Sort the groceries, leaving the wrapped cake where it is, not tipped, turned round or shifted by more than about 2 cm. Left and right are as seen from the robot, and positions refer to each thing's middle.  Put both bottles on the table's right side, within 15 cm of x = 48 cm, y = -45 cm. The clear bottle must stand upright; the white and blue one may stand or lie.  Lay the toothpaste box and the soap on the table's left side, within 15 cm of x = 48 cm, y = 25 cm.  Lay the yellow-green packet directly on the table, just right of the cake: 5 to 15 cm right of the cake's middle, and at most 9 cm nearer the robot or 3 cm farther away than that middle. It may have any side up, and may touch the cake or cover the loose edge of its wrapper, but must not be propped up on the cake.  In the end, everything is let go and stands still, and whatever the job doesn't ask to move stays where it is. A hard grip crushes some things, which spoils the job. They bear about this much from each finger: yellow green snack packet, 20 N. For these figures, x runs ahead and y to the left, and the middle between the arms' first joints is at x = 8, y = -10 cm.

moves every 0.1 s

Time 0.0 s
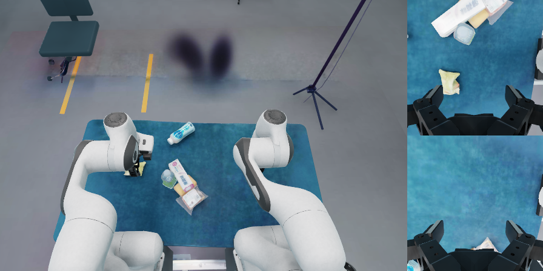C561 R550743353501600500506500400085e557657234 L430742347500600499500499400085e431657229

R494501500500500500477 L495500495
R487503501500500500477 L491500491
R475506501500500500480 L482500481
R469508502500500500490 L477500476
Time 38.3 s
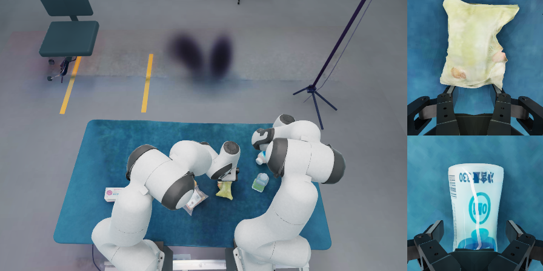C561 R588812396499600500567501426085e568666319 L526815360500600500400500503045e465670307

L508500476500518500500
R500495499 L506500476500518500500
R500489500 L506500475500519499500
R500478499 L503500476500519499500
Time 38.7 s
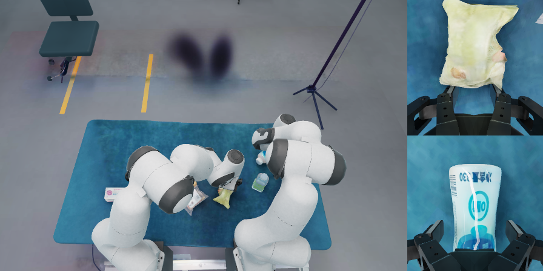C561 R588809396500600501567501426085e568664316 L529815350500600500405500531045e464668305

R499471499 L501500477500518499500
R499468499 L499500477499518500500
R499469499 L499499478499518500500
R500473499 L498499479500517499500
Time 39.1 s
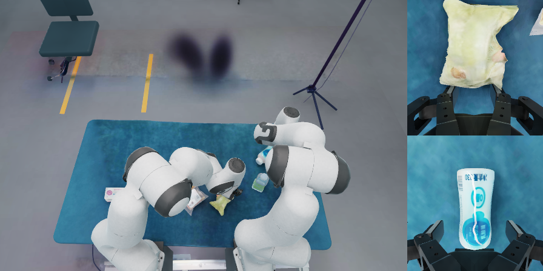C561 R588796396500600501567501426085e565659309 L529815340500600500417500556045e463666303

R500477499 L497500482500515499500
R499482499 L496500486500511499500
R499489499 L497500489500510500500
R500493500 L497499490500510500500
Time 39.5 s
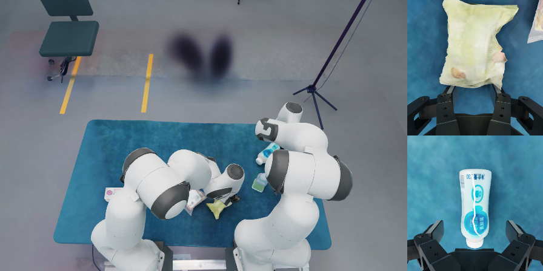C561 R588789396500600501567501426085e564657304 L527815334500600500428500570045e462665301

R500495500 L497500490499509500500
R500495500 L497500493499507499500
R499496499 L498500495500505499500
L498500494500505500500
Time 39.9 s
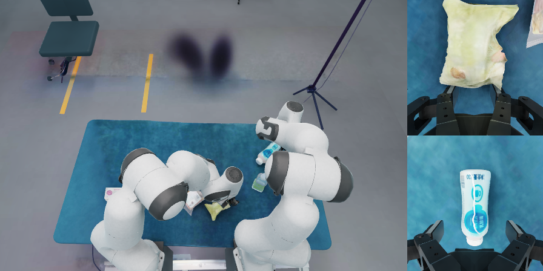C561 R588787396500600501567501426085e564656303 L526815331500600500436500577045e461664301

L499499493500506500500
L499499493500506500500
L498500495500504500500
L499500498
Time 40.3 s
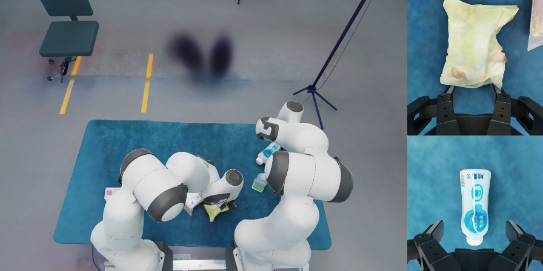C561 R588787396500600501567501426085e564656303 L525815329500600500441500581045e461663300

hold
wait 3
L505495503
L510491506
L510473507
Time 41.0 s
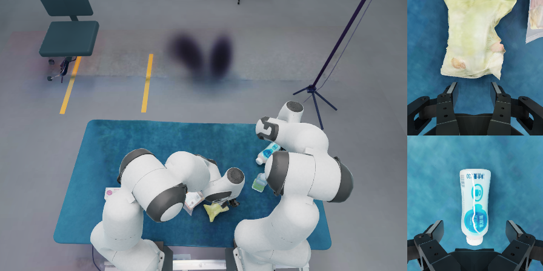C561 R588787396499600501567501426085e564656303 L528812331500600500441500581045e459662298

L507458504
L497449505
L491451505499499500500
L481471510499498500540
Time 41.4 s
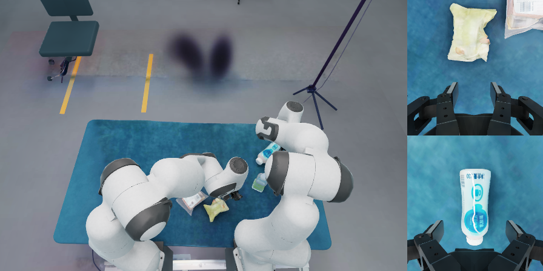C561 R588787396499600501567501426085e564656303 L527792334500600501440500580046e451655287

L474486514499498500540
L470500515499498500537
L470502516499498499528
L470502516500498499519
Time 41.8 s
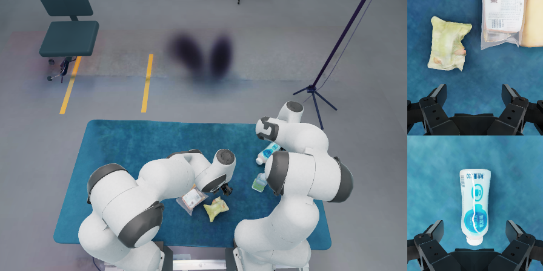C561 R588787396499600501567501426085e564656303 L514791340500600500438500578080e447653283

L470502516500499499509
L470503516500499500500
L471503516500498500500
L471502516
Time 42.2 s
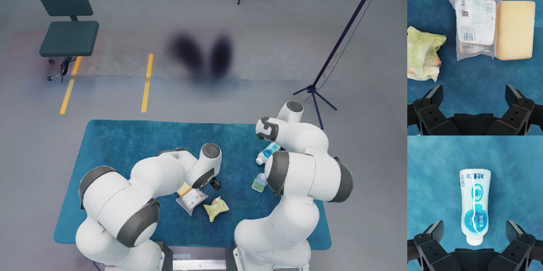C561 R588787396499600501567501426085e564656303 L501792347500600500436500577085e444652283

L470502516500498499500
L472503515
L474504514500498500500
L480506511
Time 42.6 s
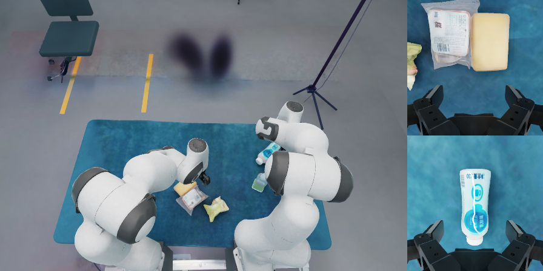C561 R588787396499600501567501426085e564656303 L489793353500600500434500575085e441652284

L482509510
L487512508
L489513507500499500500
L495508504
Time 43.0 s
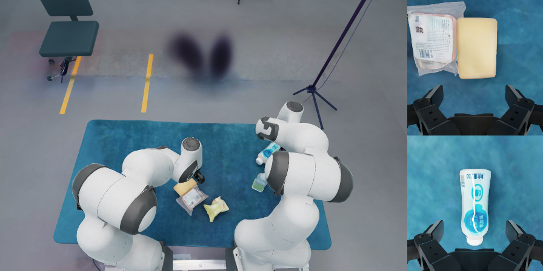C561 R588787396499600501567501426085e564656303 L484797356500600500433500574085e441653287

L497507502
L498507502
L498509502
L498509502
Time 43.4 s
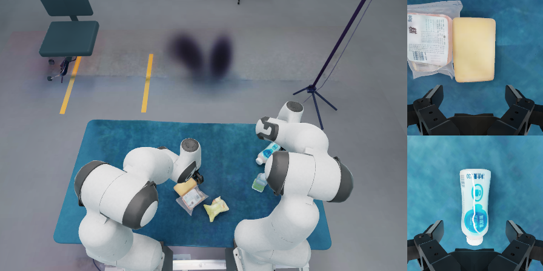C561 R588787396499600501567501426085e564656303 L483800356500600500433500574085e441653290

L499507502
L499506502
L500507501
L500507501
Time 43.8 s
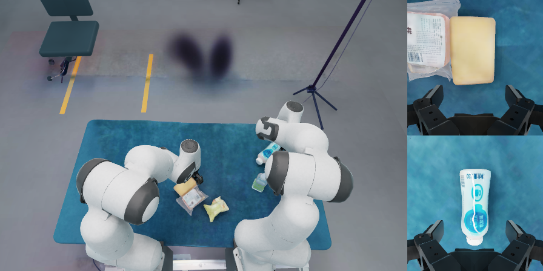C561 R588787396500600501567501426085e564656303 L482803357500600500433500574085e442654293

L501505501
L500502501
hold
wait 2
L500506499
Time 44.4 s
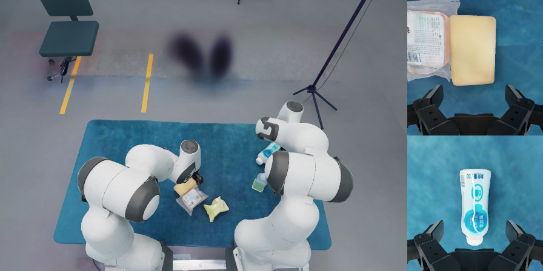C561 R588787396500600501567501426085e564656303 L482804357500600500433500574085e442655294

L499512498
L499521498
L499524499
L500520500
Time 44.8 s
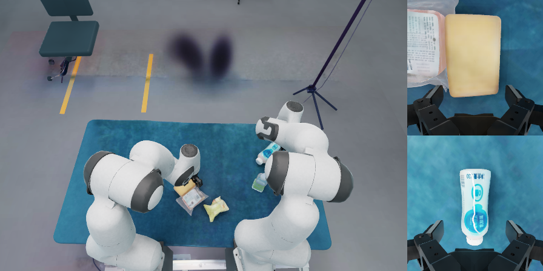C561 R588787396500600501567501426085e564656303 L482812356500600499433500574085e443658300

L501515501
L501507502500500500460
L501503501500500500460
L501501501500500500460
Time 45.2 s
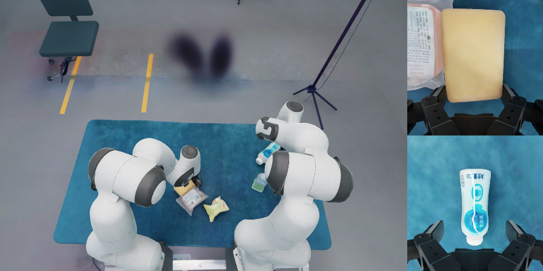C561 R588787396500600501567501426085e564656303 L482814356500600500433500574068e444660304

L500500500500500500460
L500501500500500500460
L500501500500500500460
L500501500500500500460
